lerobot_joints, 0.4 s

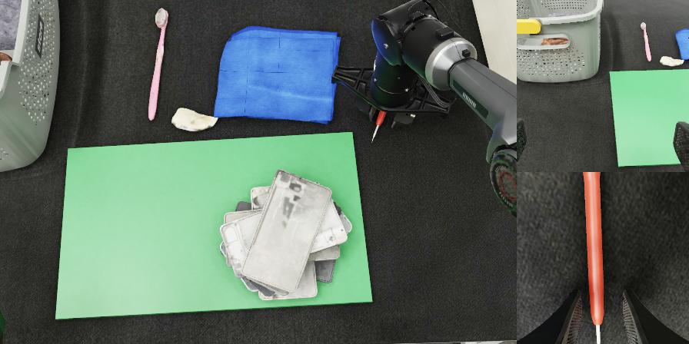R joints 23 128 -99 -6 61 48, 434 -190 13, 5 -4 -100, -43 -90 2, 31. L joints 3 0 -28 -3 60 3, 120 316 245, 87 -5 -50, -7 -100 -1, 107. Camera -4 -6 854, 39 1 -92, -6 -100 -3
{"right_j1.pos": 22.7, "right_j2.pos": 127.8, "right_j3.pos": -98.8, "right_j4.pos": -6.4, "right_j5.pos": 61.3, "right_j6.pos": 48.1, "right_grip.pos": 29, "left_j1.pos": 3.0, "left_j2.pos": 0.4, "left_j3.pos": -27.5, "left_j4.pos": -2.5, "left_j5.pos": 60.0, "left_j6.pos": 3.1, "left_grip.pos": 100}

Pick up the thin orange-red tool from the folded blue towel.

{"right_j1.pos": 22.9, "right_j2.pos": 128.7, "right_j3.pos": -97.5, "right_j4.pos": -5.9, "right_j5.pos": 60.3, "right_j6.pos": 47.9, "right_grip.pos": 25, "left_j1.pos": 3.0, "left_j2.pos": 0.4, "left_j3.pos": -27.5, "left_j4.pos": -2.5, "left_j5.pos": 60.0, "left_j6.pos": 3.1, "left_grip.pos": 100}
